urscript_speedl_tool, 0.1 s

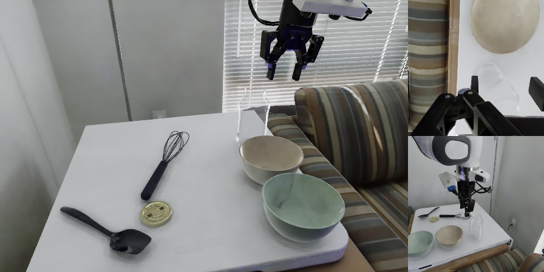R 181 215 628, -12 99 -4, -96 -13 -23, 63. Camera 447, -1 51 86, 100 2 0

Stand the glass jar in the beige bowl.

speedl(in_tool([-0.075, 0.048, 0.015, 0.12, 0.00, 0.33]), a=5)
rq_move(1)
